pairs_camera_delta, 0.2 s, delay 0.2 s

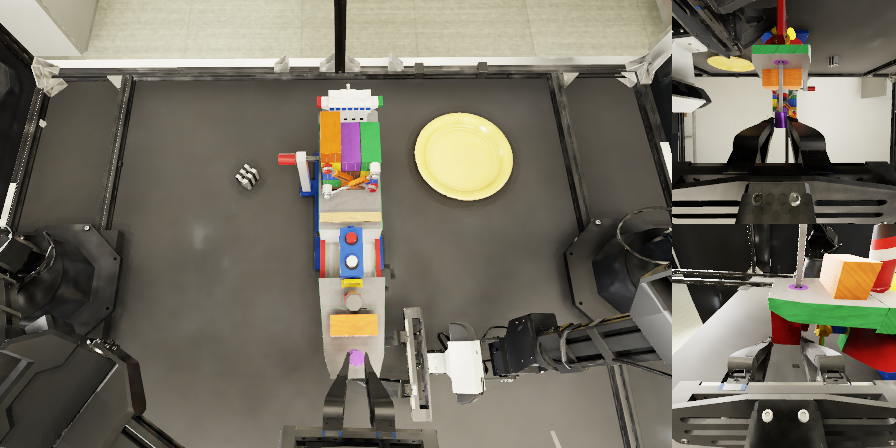R 32 202 591, -99 6 9, -4 -96 26, 36. L 23 157 453, 2 -68 73, -100 -2 1, 15. Camera 684, -1 -32 -95

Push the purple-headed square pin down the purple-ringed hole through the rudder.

R: position x=+0 y=+2 z=-1 rotation rx=+0.0 ry=-0.1 rz=-0.1 grip=-36 | L: position x=+1 y=+2 z=+9 rotation rx=+0.3 ry=-0.5 rz=-0.4 grip=-15
